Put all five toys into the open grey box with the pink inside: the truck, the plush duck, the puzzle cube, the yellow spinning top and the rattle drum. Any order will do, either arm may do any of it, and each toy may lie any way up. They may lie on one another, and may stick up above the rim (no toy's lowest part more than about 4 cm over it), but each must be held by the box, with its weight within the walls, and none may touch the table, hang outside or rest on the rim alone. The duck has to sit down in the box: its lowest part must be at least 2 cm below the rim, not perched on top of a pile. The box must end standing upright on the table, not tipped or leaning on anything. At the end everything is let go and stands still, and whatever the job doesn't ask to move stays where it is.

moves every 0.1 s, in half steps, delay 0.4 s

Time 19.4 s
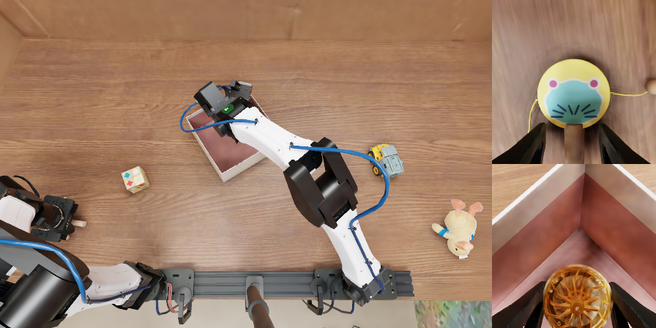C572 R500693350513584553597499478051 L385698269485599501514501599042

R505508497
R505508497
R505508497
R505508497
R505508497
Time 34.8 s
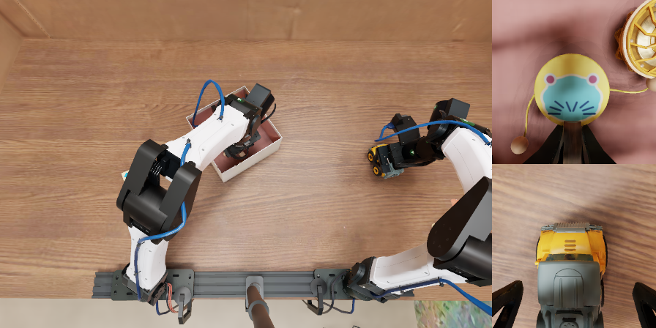C572 R606688316496598517597500523092 L494694326491599513583500556014

R486504501 L488514498
R487504500 L488514498
R487504500 L488514498
R487504500 L488514498
R487504500 L488514498
R487504500 L490512497
R489504501 L494508498
R493502502 L498504499
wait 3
R500500500500500500460 L498502499500500500514
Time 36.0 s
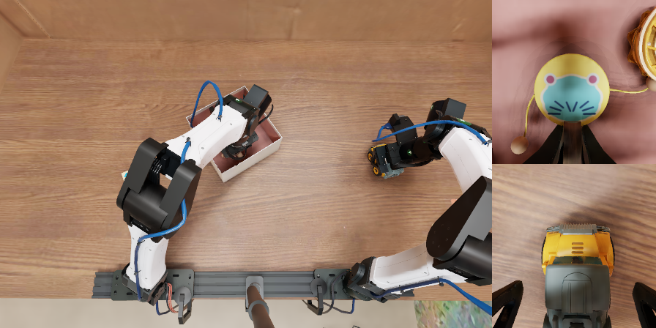C572 R604688316495599516597501524092 L493695326490599512582501557014

R500500500500500500460 L498502499500500500512
R500500500500500500462 L498500499500500500509
R500500500500500500481
R500500500500500500483
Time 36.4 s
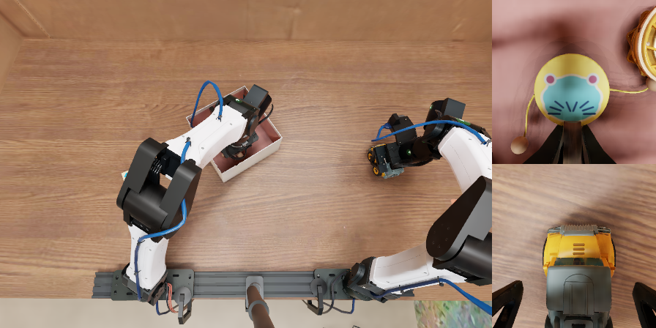C572 R604688316495599516597501523072 L493696326490599512582501557016

R500500500500500500483
R500500500500500500483
hold
R502482507503500500490
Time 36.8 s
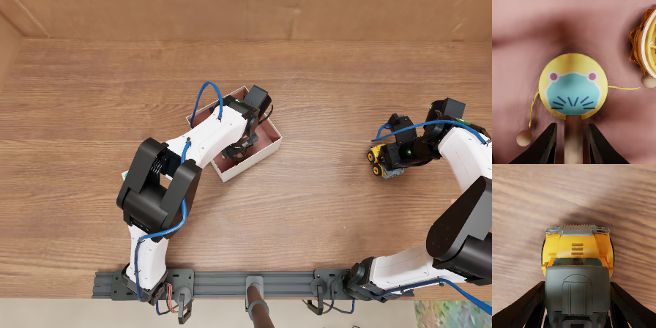C572 R604688316496599516597500523051 L493696325490599512582501557025

R504462514504500498490
R488438518505498497490
R477414528508496496490
R481414533514496496490
R471412536518496494490
R455414530517496495490
R440414529514494496490
R457424527515498497490
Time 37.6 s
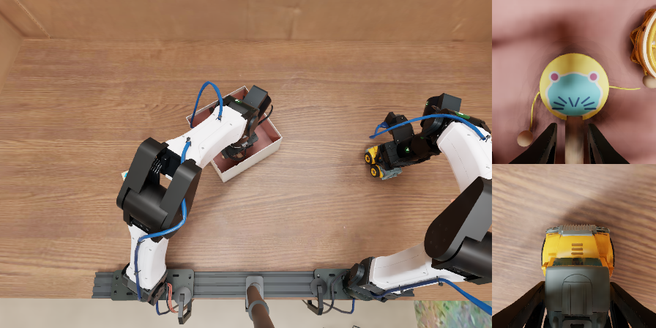C572 R600684315494599511597503526051 L493696325490599512582501557025

R466432526515500497490
R471438520513500497490
R466442519513498497490
R472442521515500497490
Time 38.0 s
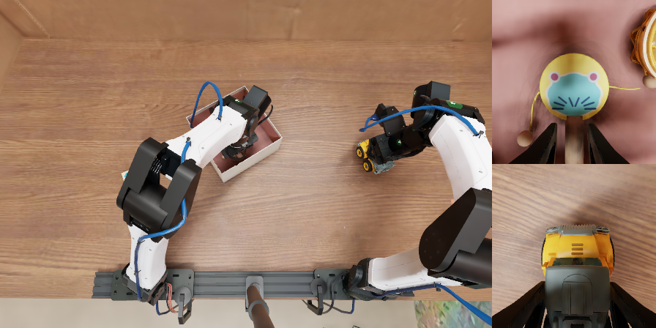C572 R592678317494599511595503530051 L493696325490599512582501557025

R479444519515500497490
R485444519513500497490
R488446518513500497490
R488448521515500497490
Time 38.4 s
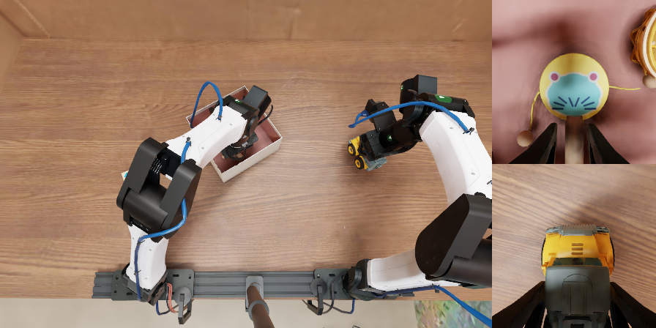C572 R584675317493599510595503532051 L493696325490599512582501557025

R488452518514500499490
R487452516513500497490
R492452516514500499490
R498452519515500497490
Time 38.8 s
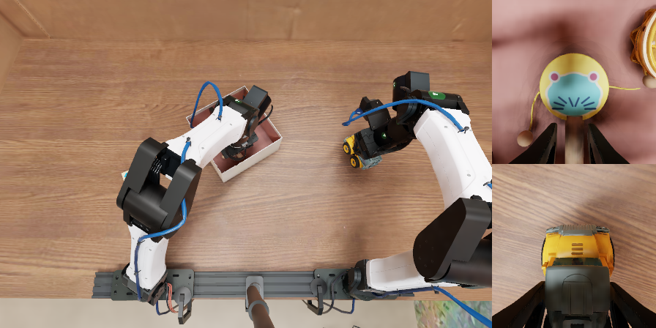C572 R582673318493599510595503532051 L493696325490599512582501557025

R502454517514502499490
R503454518514500499490
R503454518514500499490
R503456518515500497490
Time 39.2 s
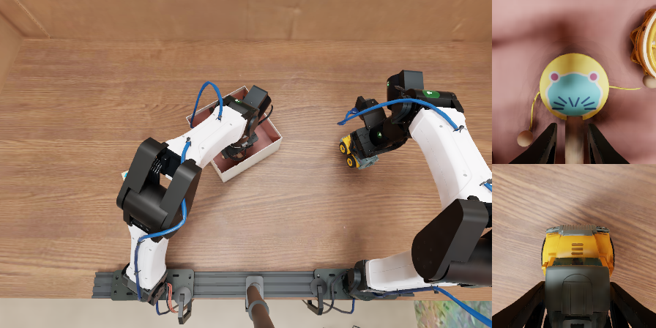C572 R579673318493599509594503533051 L493696325490599512582501557025

R502456517514500499490
R502458517514500499490
R502458517514500499490
R502458517514500499490
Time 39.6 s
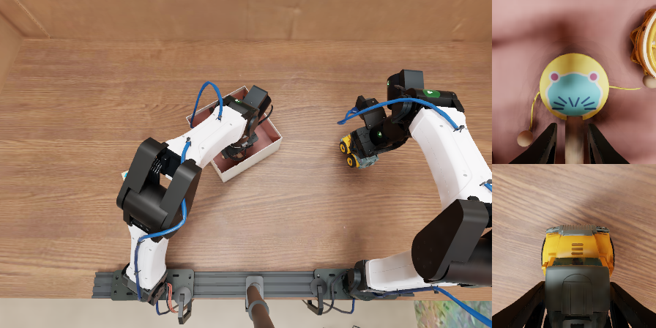C572 R579672318493599509595503532051 L493696325490599512582501557025

R502456517514500499490
R502458517514500499490
R501462514513500497490
R502470510511500499490
R502470510508500499490
R502470510508500499490
R502472510508500499490
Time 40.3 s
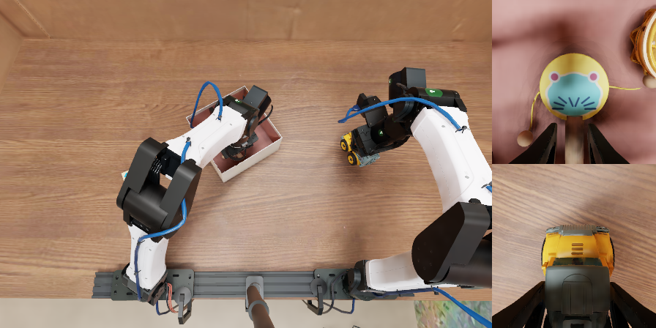C572 R580671319494599511595502532051 L493696325490599512582501557025

R502472510510500500490
R502474510508500499490
R502474510508500499490
R502474510508500499490
R502472510508500499490
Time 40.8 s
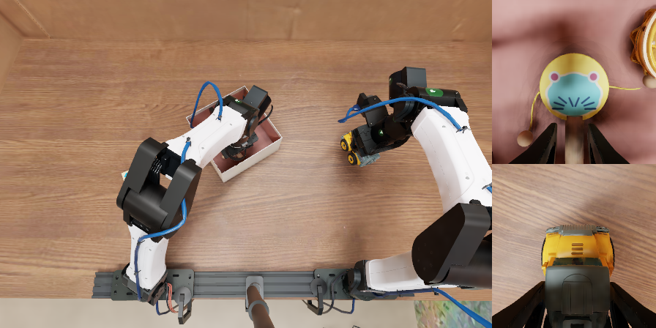C572 R580670319494599511595502532051 L493696325490599512582501557025

R502474510508500499490
R501476508508500499490
R502480507508500499490
R502480507508500499490
R501482506506500499490
R501482506506500499490
R502484507506500499490
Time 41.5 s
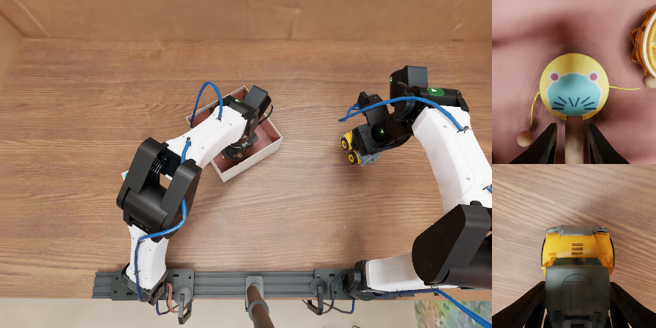C572 R580670319494599512595502532051 L493696325490599512582501557025

R502484507506500499490
R502484507506500499490
R501484506506500499490
R501484506506500499490
R501484506
R501484506
R501484506
R502486504
R502486504
R502488504
R502490504
R500492503
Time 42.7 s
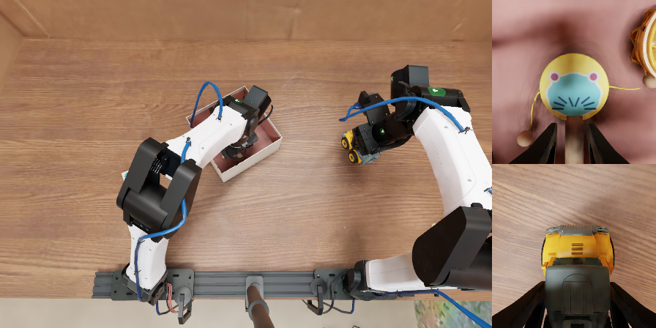C572 R580669319494599513595501532051 L493696325490599512582501557025

R502492501
R502494501
R502494501 L504482508503500500500
R502494501 L507466513504500498500
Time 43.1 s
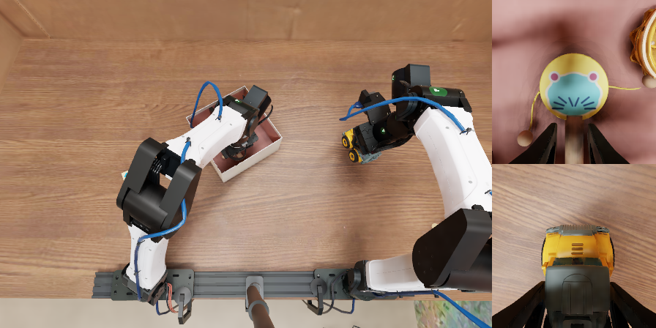C572 R580668320494599514595501532051 L493696325490599512582501557025

R502494501 L509436515
R502494501 L509410518507500498500
R502494501 L512422520509500495500
R502494501 L497426513510502498500
R502496501 L478430498505502504500
L465422492502504507500
R480492502500498500490 L457418493509504505500
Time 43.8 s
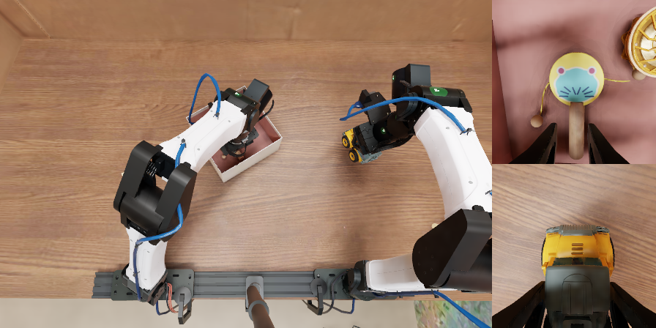C572 R580668320494599515595501532051 L493688326490599512582501557025

R459486506 L448424491512506504500
R441482509501496498490 L440436479509506508500
R432480511500496497490 L428460465501506511500
R430478513500496497490 L425478459500506513500
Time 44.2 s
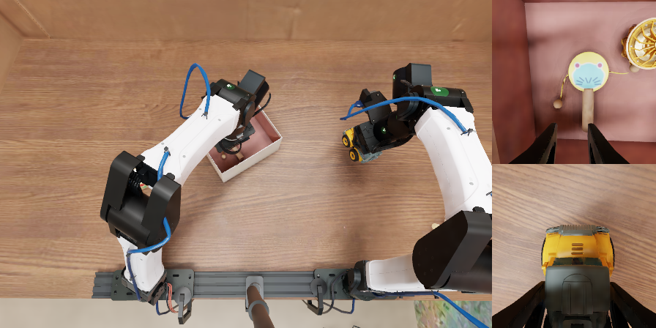C572 R579667320494599515595500533051 L488676323489599513583502556025

R431480516501498496490 L423484458498506512500
R431488516498498496490 L423488455500506510500
R427496513494498495490 L422490457500508510500
R428502516493498497490 L423494458501508508500
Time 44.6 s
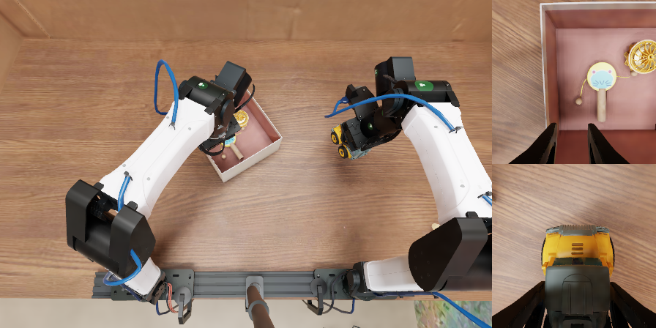C572 R568661322494598517593499538051 L478666319489598519583499555025

R425506516493500497490 L425498459501510508500
R425506516493500497490 L425504459502510507500
R425506516494498498490 L429506460501510506500
R424508518494498498490 L432510460499510504500
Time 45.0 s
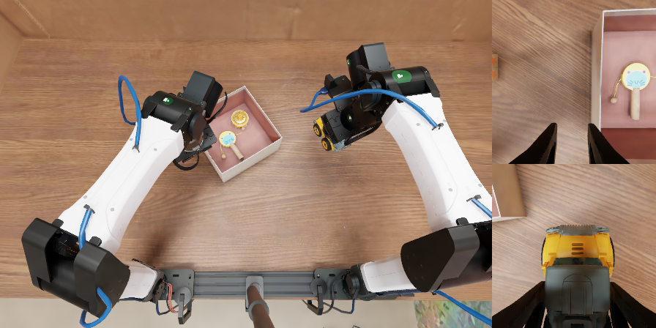C572 R555655324494598519591497542051 L465663311487597520584500554025

R422508517494498495490 L435514460497512503500
R423512515494498495490 L439518461497514500500
R422516517494498495490 L442522463497514497500
R421520518495498496490 L442528463498516496500
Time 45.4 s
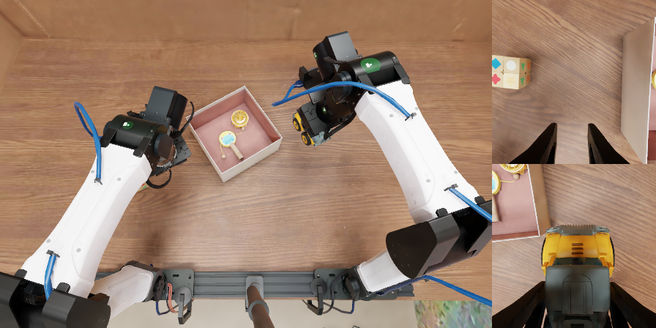C572 R542652326493598518589498545051 L452662304486596523585500553025

R434524518495498496490 L457528470498516496500
R433534515494498495490 L459538477497516500500
R436542515494498495490 L460546486496514502500
R436546515494496495490 L460550486495512503500
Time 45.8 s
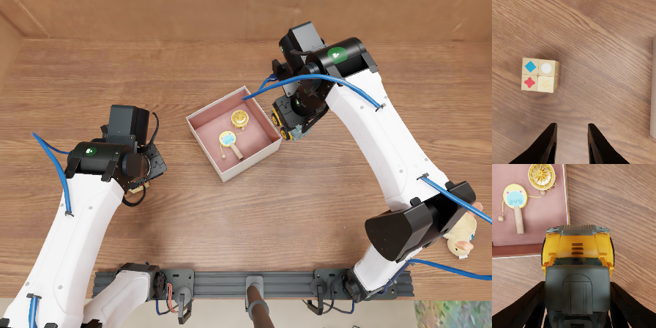C572 R528649328493598518587497549051 L440664297486596525585498552025

R455544507492498494490 L475538490493510502500
R471550507492500494490 L491522495494510501500
R479554506494500495490 L500512500497508497500
R482558506493498497490 L504510501497506497500
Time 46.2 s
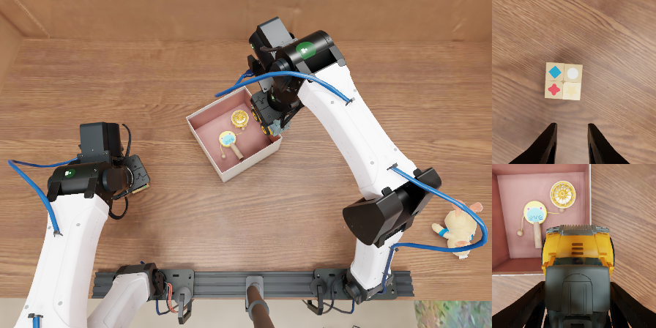C572 R518650330492598519586498551051 L432669294486595527586499550025

R485562503491498495490 L504508501
R488570496488498493490 L504508501
R489572494487498494490 L504508501
R488572493487498494490 L504508501
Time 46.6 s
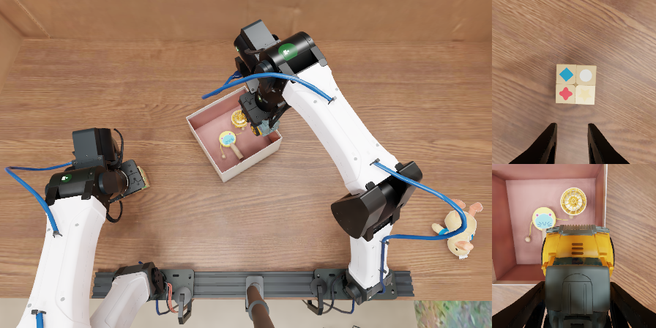C572 R513652331491598519585498552051 L429672293485595526588500547025

R488570493487498494490 L504508501
R488568493487498494490 L504508501
R492564491485498493490 L504508501
R495562491485498493490 L502508501
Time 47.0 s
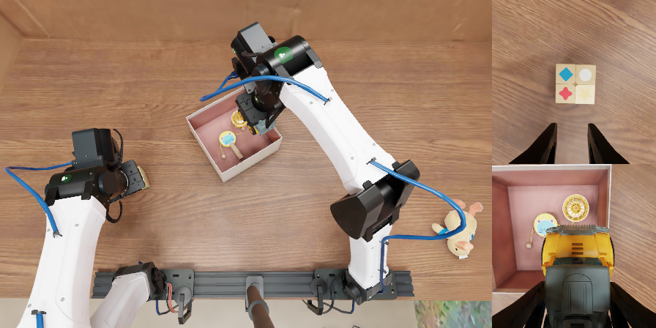C572 R512654332490597520585498552051 L429672293486595526588501547025

R495558491487498494490 L502506501
R495554491487498494490 L502506501
R496554489487498494490 L500506500
R496552492487498494490 L500506500
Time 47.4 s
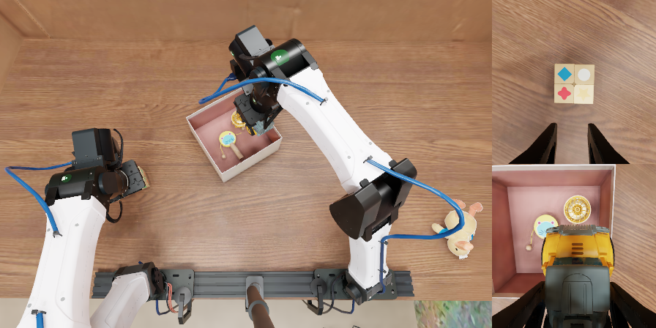C572 R511656333490597520585498553051 L430672294486596526589500546025

R496552492488498493490 L500506500
R496552492488498493490 L500506500
R496552492488500493490 L500506500
R496552492487500494490 L500506500
R495552491487498494490 L500504500
R496552492487498494490
R496552492488498493490
R496552492488498493490
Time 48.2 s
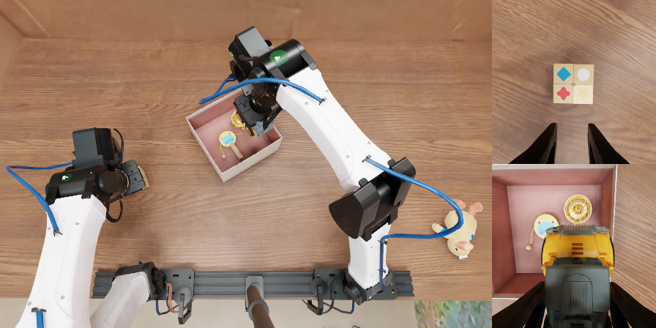C572 R511656332490598519585498553051 L430672294487596526589500546025

R496552492488498493490
R500500500500500500490
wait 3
R494512501 L500500500500500500540
R492522501496498499490 L500500500500500500540
R492542501494496498490 L500500500500500500535
R493560499493494497490 L500500500500500500518
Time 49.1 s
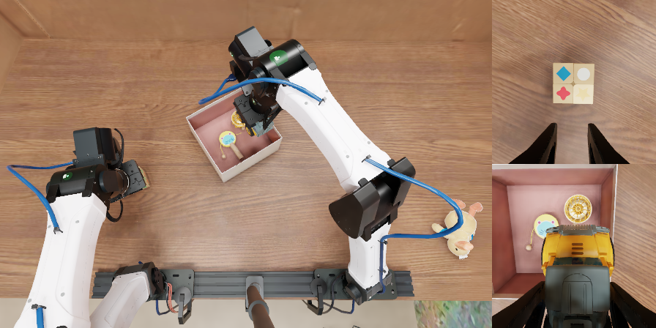C572 R511656332490598519585498553051 L430673294487596525589500546025

R495592496487494494490 L492520509500500500508
R502616488482492490490 L488542518
R502604488484492492490 L488546511
R504606485484494492490 L492554507
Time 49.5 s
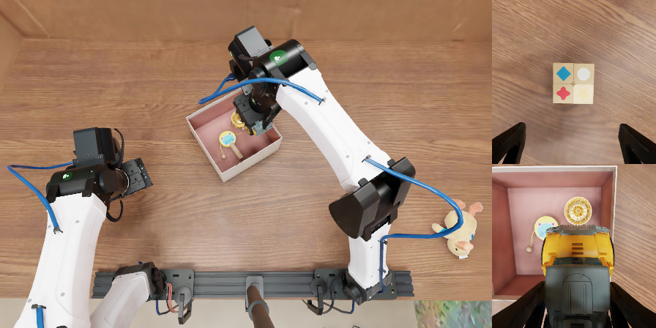C572 R509657334488597522585499553051 L430673294487596525589500546081

R504604488485494493490 L491552511
R507604485486496491490 L492556509497504500500
R507588485486496491490 L496540502
R508584484486496491490 L497532503
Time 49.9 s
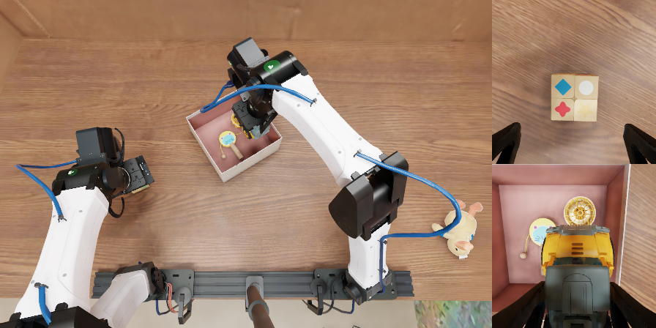C572 R509665334489597519584499554051 L428678297487596526588500547081

R507578485488496493490 L498528506
R508578484488496493490 L497528503
R508576484488496493490 L498526499
R508570484488496493490 L499518502
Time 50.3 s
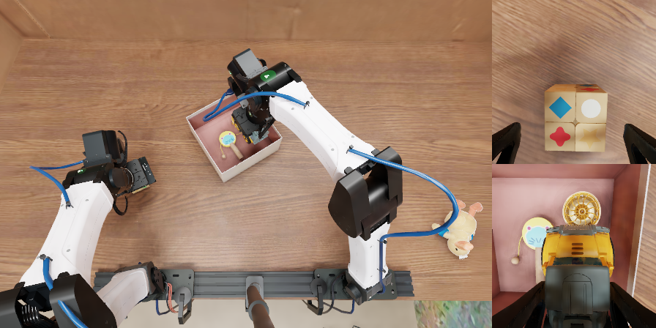C572 R509673334489598519584499555051 L427686299487596526589500546081

R508568484488496493490 L499518502
R508570484488496493490 L499518502
R510572482486496491490 L498520499
R510570482486496491490 L498518499
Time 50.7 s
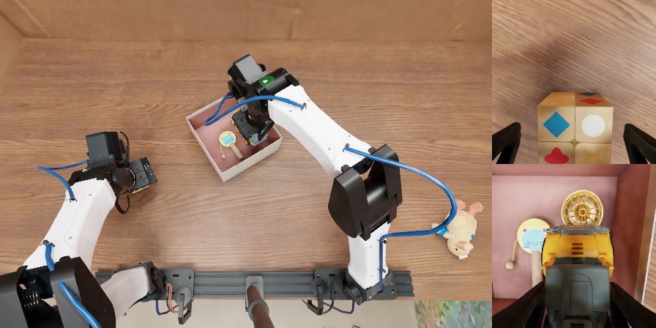C572 R509677334489598519584499555051 L426690300487596526589500545081

R510566482488496493490 L498512499
R510560482488498493490 L501506498
R510556482488498493490
R508552484488498493490
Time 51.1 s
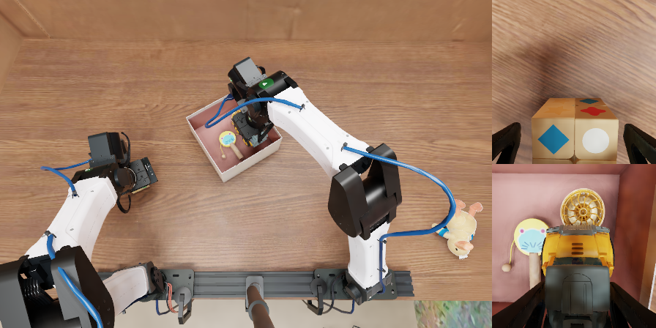C572 R509679334489598519584499555051 L426693301487596526589500545081

R508552484488498493490
R508552484488498493490
R508552484488498493490
R508552484488498493490
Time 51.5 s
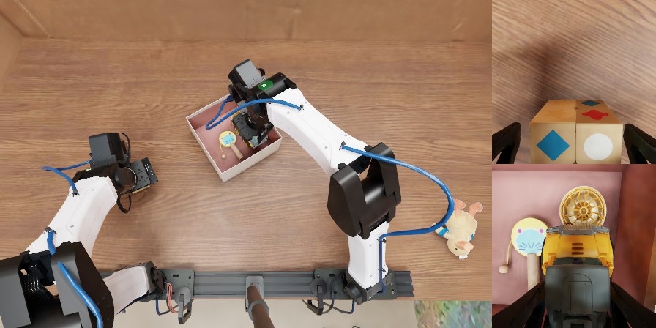C572 R509680334489598519584499555051 L425694301487596525589500545081

R508546484489498494490
R506530489493498497490
R501514496
R501514496
R501514496
R501514496
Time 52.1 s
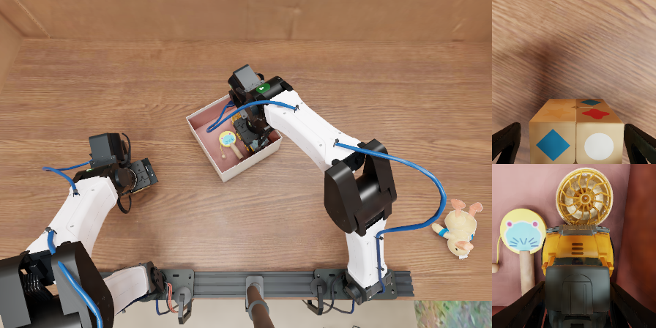C572 R510685333491599515584499555051 L425694301487596525589500545081

R501514496
R501514496
R501514496
R501514496
R501514496
R501514496
R501512496497498500514 L500500500500500500460
R501514496497498500512 L500500500500500500460
R501512496498498499509 L500500500500500500473
L498500499500500500484
R500494503 L498500499500498500484
R500494503 L500500500499500502484
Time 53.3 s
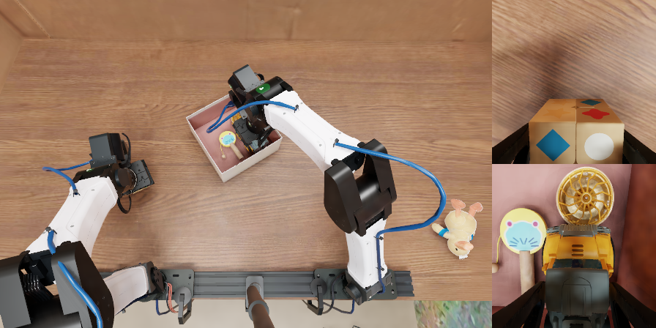C572 R510687332491599513583500556062 L426694301487596525589500545049

R502494501 L499484507502500501490
R500494503 L494468513
R500494503 L501444521504498501490
R500494503 L504420534509498502490
R500494503 L520404552515496504490
R500494503 L532402559515494504490
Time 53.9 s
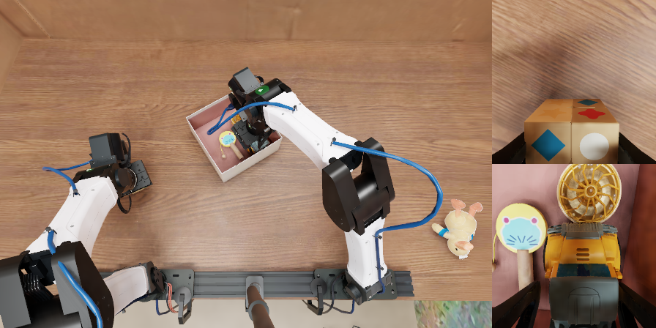C572 R510687332491599513583500556062 L426694300487596524589500545049

R500494503 L536412555513490503490
R500494503 L520432542513488503490
R499494502 L517446537510488503490
R499494502 L517456529505488504490
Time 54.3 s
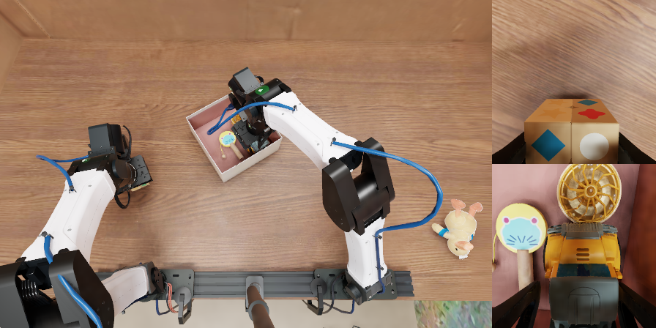C572 R510687332491599513583500556062 L430685303489597522590500543049

R500494500 L518458532505490504490
R500494500 L514462530506490505490
R500494500 L511464527506490505490
R500494500 L508466525505492504490
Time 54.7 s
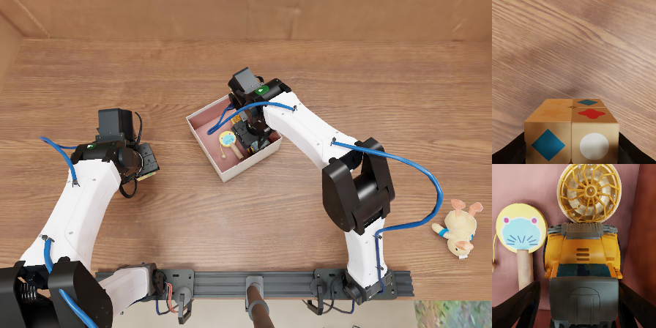C572 R510687332491599513583500556062 L435679307489597523589500545049

R500494500 L507468523506492502490
R502494501 L507468523506492502490
R502494501 L510468523506494505490
R500494500 L507468523506494505490
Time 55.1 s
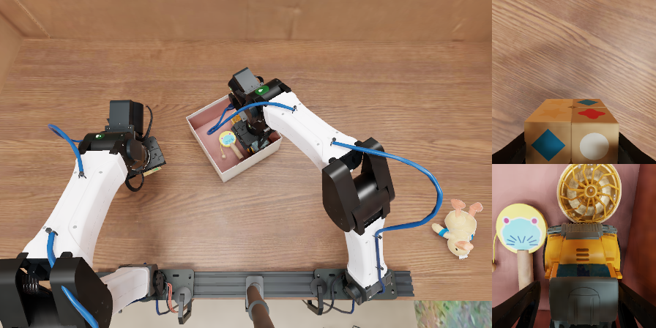C572 R510687332491599513583500556062 L438677309488597522589500546049

R500494500 L500472518506494505490
R500494500 L496474517507494503490
R502494501 L496476515507494503490
R502494501 L496476515506496502490
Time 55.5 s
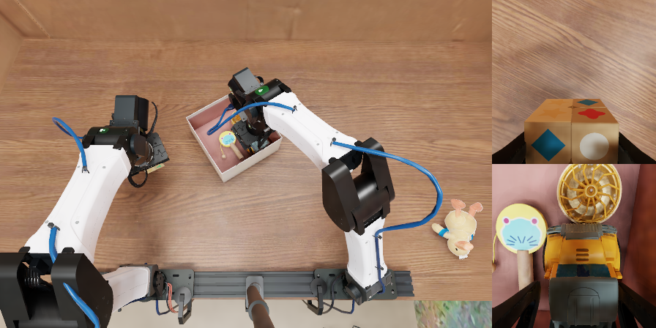C572 R510688332491599513583500556062 L441676311488597522588500547049

R500494500 L496476515505496504490
R500494500 L496476515505496504490
R502494501 L496476515507496503490
R502494501 L495474516507496503490
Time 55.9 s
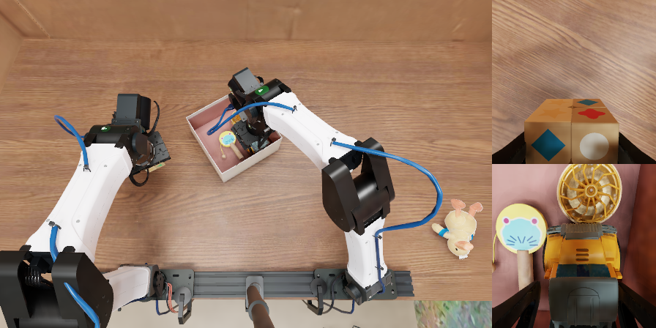C572 R510688332491599513583500556062 L441676311488597522588500548049

R502494501 L496474515507496503490
R502494501 L496474515507496503490
R502494501 L496474515507496503490
R500494500 L496474515507496503490
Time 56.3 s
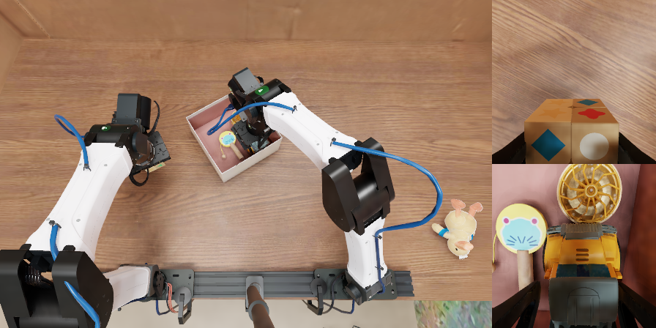C572 R510688332491599513583500556062 L441676311488597522588501548049

R500494500 L496474515507496503490
R500494500 L497478513506496502490
R502494501 L497484507
R500494500 L497492503
R502494501 L499494502
R500494500 L499494502
R500494500 L499494502
